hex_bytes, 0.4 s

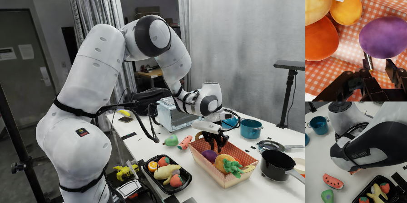R 253 547 714, 4 100 -7, -65 7 76, 34. Camera 614, -4 33 94, 99 13 0

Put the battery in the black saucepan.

7F27FA8E180A7FD8049D1
